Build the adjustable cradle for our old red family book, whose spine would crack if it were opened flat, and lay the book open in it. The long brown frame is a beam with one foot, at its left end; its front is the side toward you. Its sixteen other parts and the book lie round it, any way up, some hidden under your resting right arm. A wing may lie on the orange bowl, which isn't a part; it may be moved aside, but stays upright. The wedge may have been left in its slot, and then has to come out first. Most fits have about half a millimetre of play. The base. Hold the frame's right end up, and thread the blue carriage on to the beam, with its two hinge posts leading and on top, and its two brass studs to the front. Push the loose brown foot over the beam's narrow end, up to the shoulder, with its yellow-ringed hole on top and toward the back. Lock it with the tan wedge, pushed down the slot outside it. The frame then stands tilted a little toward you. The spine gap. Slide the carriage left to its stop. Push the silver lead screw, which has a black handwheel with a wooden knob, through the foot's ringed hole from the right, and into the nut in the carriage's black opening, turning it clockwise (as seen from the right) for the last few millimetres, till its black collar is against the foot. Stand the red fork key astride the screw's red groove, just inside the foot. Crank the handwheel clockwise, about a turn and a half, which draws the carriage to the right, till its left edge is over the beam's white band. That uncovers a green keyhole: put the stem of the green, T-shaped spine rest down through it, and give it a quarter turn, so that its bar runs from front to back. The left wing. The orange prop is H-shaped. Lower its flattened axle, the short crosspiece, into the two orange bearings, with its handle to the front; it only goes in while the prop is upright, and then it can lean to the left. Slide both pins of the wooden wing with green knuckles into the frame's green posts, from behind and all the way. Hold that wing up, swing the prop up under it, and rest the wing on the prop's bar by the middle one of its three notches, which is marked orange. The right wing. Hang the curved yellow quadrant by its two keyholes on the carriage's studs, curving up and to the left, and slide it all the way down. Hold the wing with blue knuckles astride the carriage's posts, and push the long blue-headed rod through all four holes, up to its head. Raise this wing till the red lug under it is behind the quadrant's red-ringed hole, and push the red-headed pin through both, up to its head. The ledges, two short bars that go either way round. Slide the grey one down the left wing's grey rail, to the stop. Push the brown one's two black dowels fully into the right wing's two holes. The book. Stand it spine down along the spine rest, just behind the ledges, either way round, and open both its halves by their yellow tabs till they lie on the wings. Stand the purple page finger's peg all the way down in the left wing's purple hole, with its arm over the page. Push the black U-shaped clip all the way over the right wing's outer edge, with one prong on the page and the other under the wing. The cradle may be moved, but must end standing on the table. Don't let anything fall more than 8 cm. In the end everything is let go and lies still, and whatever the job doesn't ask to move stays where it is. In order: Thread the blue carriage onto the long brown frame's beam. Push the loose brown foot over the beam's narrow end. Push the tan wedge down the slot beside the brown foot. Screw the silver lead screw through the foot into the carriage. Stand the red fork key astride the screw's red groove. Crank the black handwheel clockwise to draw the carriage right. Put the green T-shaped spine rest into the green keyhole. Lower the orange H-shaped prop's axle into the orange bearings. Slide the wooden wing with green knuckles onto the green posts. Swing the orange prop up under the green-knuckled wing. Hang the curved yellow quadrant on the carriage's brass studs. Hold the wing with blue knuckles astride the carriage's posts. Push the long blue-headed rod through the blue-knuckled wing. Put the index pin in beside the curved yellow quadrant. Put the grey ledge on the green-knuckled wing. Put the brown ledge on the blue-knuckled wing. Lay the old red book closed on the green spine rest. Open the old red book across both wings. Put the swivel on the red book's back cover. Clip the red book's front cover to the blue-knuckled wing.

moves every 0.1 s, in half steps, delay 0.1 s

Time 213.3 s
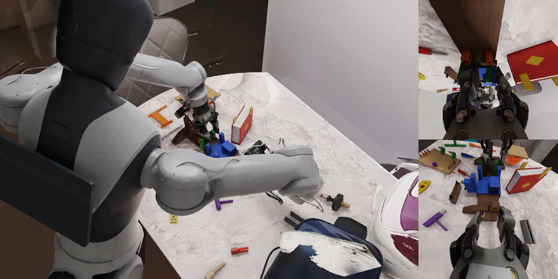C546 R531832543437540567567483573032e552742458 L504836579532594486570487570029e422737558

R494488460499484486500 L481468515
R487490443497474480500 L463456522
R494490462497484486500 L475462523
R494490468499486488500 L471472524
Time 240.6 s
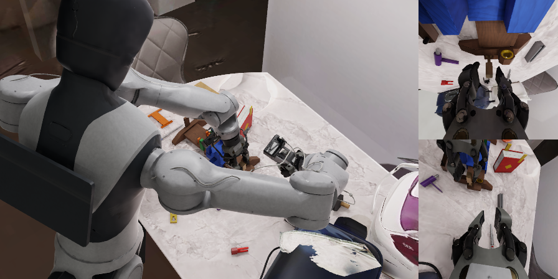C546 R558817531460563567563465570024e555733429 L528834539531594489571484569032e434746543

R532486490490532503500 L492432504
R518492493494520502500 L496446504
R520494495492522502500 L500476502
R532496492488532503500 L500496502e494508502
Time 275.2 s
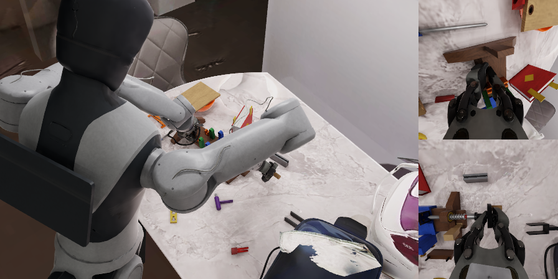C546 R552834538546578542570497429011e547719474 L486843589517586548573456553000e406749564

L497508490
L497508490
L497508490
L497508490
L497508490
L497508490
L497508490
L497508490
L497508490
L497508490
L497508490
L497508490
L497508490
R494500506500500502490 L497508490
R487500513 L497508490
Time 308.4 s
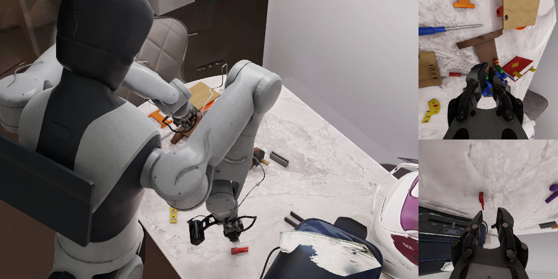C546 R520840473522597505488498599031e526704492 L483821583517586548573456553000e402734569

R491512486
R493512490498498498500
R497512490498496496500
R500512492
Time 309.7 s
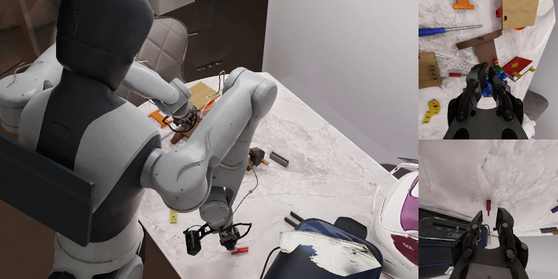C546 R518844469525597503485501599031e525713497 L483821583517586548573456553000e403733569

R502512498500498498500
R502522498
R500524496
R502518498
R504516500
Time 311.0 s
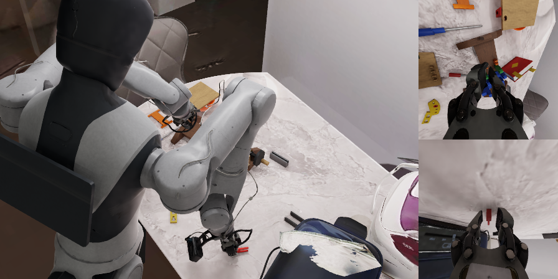C546 R520851468526597503483501599031e525721498 L483821583517586548573456553000e403733569

hold
R500500500500500500468
R500500500500500500468
R500500500500500500482
R500500500500500500489
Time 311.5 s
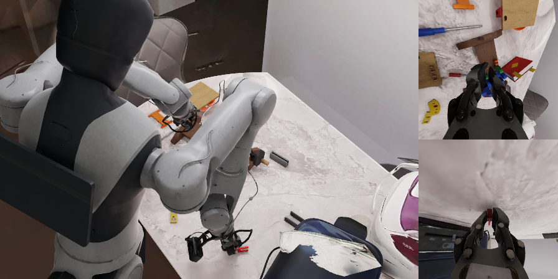C546 R520851468526597503484501599011e525720498 L483821583517586548573456553000e402732569

R500500500500500500489
R500500500500500500489
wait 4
R496474498500502500490 L497466488496514494522
R494448498498504500490 L497432478491528488522
R474442495490518505490 L495412480491530486517
R456448494484530507490 L495412478491530486500
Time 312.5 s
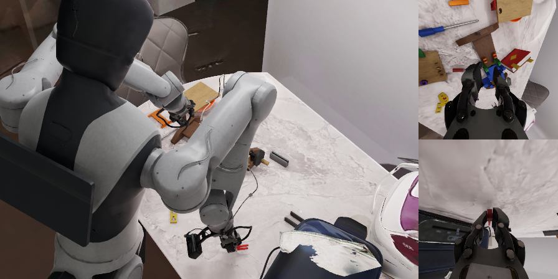C546 R519845467526597499488504599011e525715497 L483813580527587542577455545021e395728571

R452458505486530509490 L495416478491530486500e424472508
R458466510489526511490 L495422480491528486500e428480504
R471476512492518508490 L497444486493518490500
R475476513492520506490 L497444486495518490500
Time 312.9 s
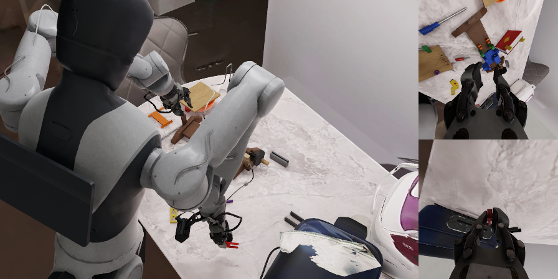C546 R510837465519597483507516598011e528704491 L481798576541586529581451531022e380721573

R473474513486524509490 L497434480493524488500
R479480519492518508490 L497442488493518490500
R483482523492518508490e519486473 L497442488493518490500
R479476517487524511490e519488471 L497434480493524488500
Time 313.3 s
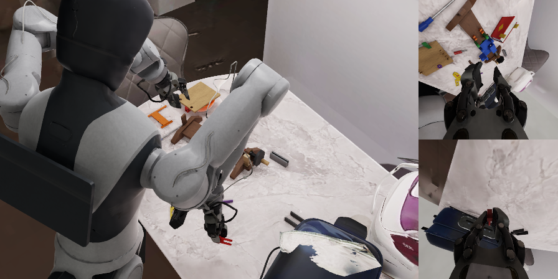C546 R505833466510595472520526595011e530700486 L481787572550585517582447522022e372717572

R485482523492520506490 L497442490495518490500
R485482525490520509490 L501452490496518492500
R479476523485526513490 L507454484493522490500e482472493
R482474537485530513490 L516480495498512492500e500472496
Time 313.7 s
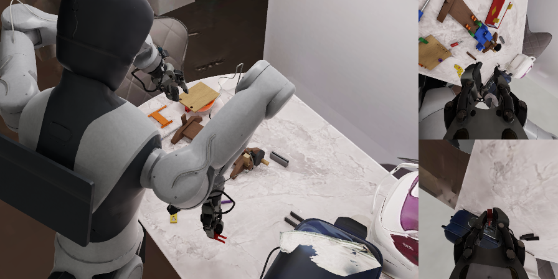C546 R501829468498592461533538587011e533698483 L481777568557582504581443511022e367715571

R482474537485530515490 L518516507
R486476539485530515490 L510522499
R488478537485530515490 L502510498
R488480539485528515490e514516493 Le504482496
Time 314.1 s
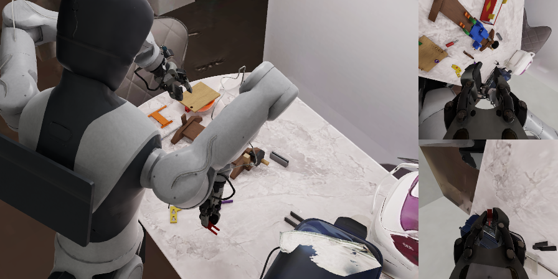C546 R496823474477585452546553571011e534698481 L483777568559581503580441508022e368712571

R488480535483528515490 Le504476496
R486480537485530517490
R490482537485530517490
R494482534483528517490
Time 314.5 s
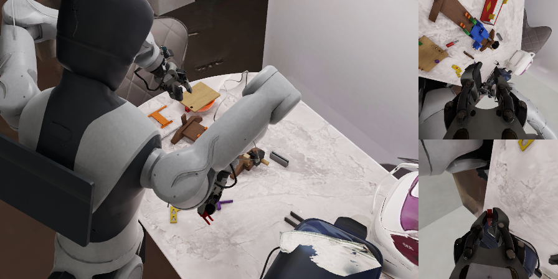C546 R493818482456574449552567553011e536701480 L483777568559581503580441508022e368709570

R494484534483528517490e524538491
R492484534483528517490e533544482 Le504482496
R488482537485530521490 Le504478496
R490482537487530521490
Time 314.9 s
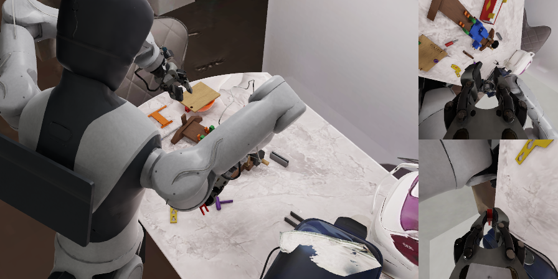C546 R490814489437561452552579532011e540708479 L484777568559580502580441509022e369708570

R492484536485530519490e529546476
R494484534485528519490e536554466
R488482539487532523490
R490482537487532521490
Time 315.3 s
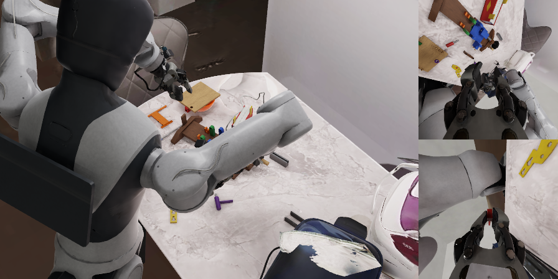C546 R488810496420545461544589512011e545717476 L483777568559581503580441509022e369706570

R492484534487530519490 Le504484496
R492482534487528519490e522546467 Le504482496
R494482534487528521490e524548463
R492480538487532523490
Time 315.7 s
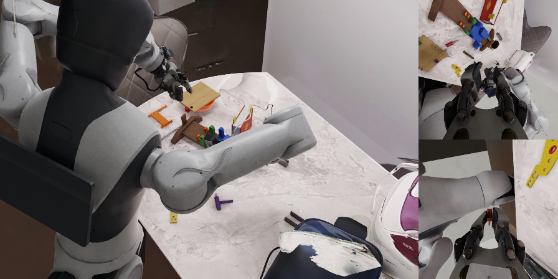C546 R486806504408530476532594494011e548724472 L483777568559581502580441509022e369705569

R494484536487532521490
R494482536487530521490
R494482536487530521490
R496484538489530519490e512532465
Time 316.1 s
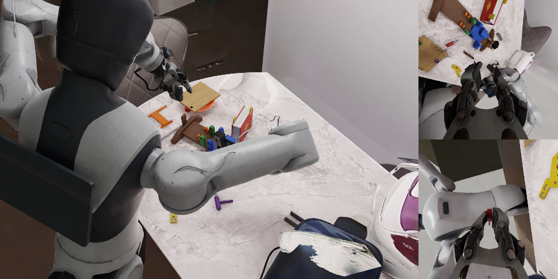C546 R485802512401514497514597479011e551731467 L483777568559581503580441509022e369704569

R496484540489532519490e512532463 Le504488496
R496480540489532521490 Le504486496
R494482538489530521490
R496482542489532521490
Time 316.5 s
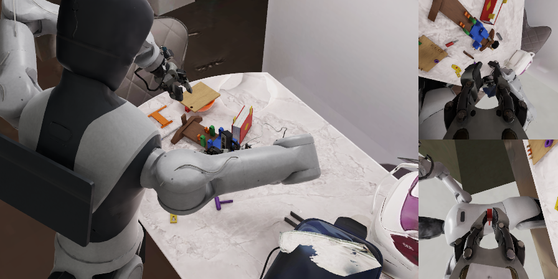C546 R484798521402501519495595470011e552736461 L483777568559581502580441509022e370703569

R496482542489532521490
R498482544489532521490
R498484544489530521490e503526474
R500484546491530520490e503526476
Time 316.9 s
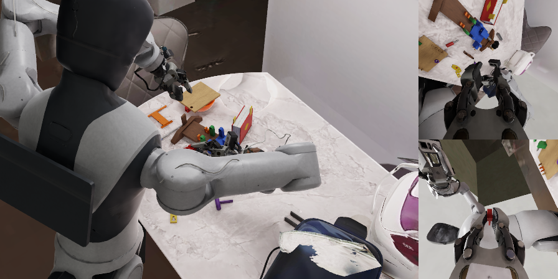C546 R484795531410490542474590465011e553739458 L483777568559581503580441509022e370703569

R503482548491532520490
R501484550491532518490
R501482552491532518490
R503482552491532520490
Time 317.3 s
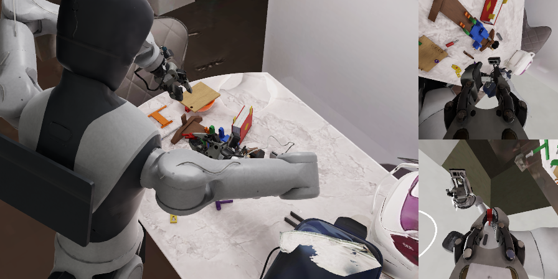C546 R486793542424483563454583468011e553743455 L483777568559581503580441509022e370703569

R505484554491532520490
R503486558491530518490 Le504490496
R501484560493530518490e492528504 Le504488496
R503484558493528516490e490532505
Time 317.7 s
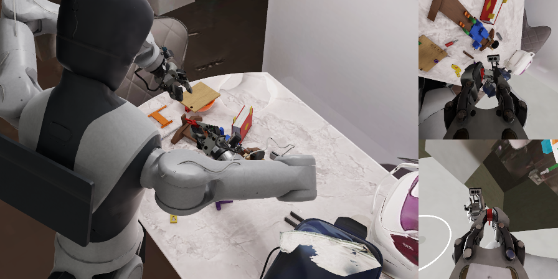C546 R489791555445480581437574475011e552747456 L484777568559581502580441509022e370702568

R505486548495524516490
R502488540497520512490
R495492522498510506490
R495492518498508506490
